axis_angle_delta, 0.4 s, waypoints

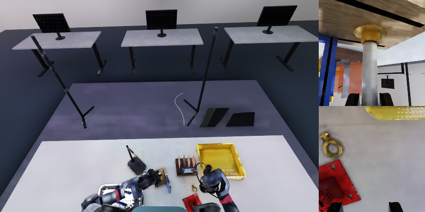R 230 -325 126, -2 -5 -100, 3 -100 5, 45. L 348 22 105, 54 -59 -59, 74 68 -1, 18. Camera -84 -27 1337, 69 3 -73, 1 -100 -3

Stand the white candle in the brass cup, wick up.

left position: 0.0 0.0 -0.6; rotation: 0.39 0.09 -0.92 0.1; gripper: 0.0
